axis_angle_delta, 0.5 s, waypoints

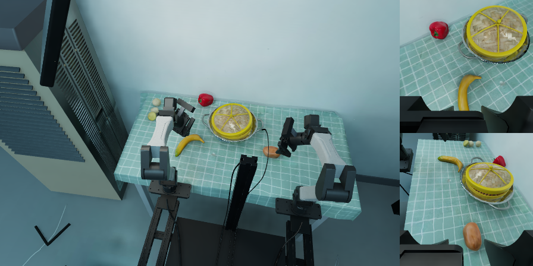R 245 -194 149, 26 71 -65, 96 -23 14, 74. L 257 280 146, 54 -33 -77, -53 -85 0, 55. Camera -490 57 1155, 59 11 -80, 17 -99 -1

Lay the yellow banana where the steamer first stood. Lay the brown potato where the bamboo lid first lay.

right position: 0.0 0.3 0.4; rotation: 0.72 -0.11 0.69 1.2
left position: -0.2 0.0 0.5; rotation: -0.29 -0.23 -0.93 0.9; gripper: 5.5
